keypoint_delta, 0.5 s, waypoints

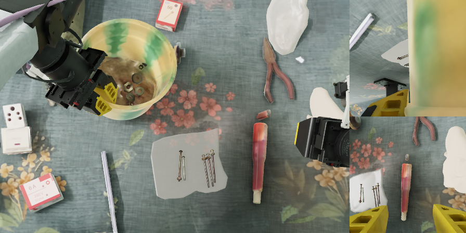R 275 661 224, -20 86 48, 97 23 0, 45. L -69 700 286, 53 83 -19, 48 -10 87, 6. Camera 850, 6 93 35, 100 -7 0

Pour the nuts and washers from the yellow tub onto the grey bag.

R500500500496499500504501500 L553464479436532506432531523
